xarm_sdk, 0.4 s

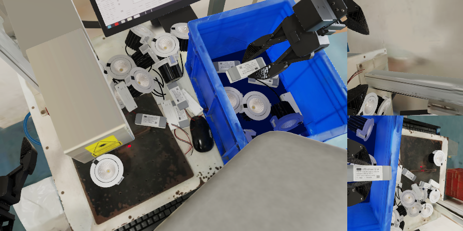R 354 -248 245, 16 58 -80, 99 -5 16, 28. L 481 339 151, 93 -25 -28, -25 -97 2, 92. Camera 157 41 817, 28 -14 -95, -44 -90 0
right.set_servo_cartesian([353.5, -247.7, 245.2, 168.7, -35.1, 93.7])
right.set_gripper_position(259)
left.set_servo_cartesian([480.8, 338.6, 150.7, 175.5, -73.5, -10.1])
left.set_gripper_position(850)

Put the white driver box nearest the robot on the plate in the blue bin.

right.set_servo_cartesian([312.8, -293.9, 125.2, 171.5, -34.2, 92.6])
right.set_gripper_position(131)
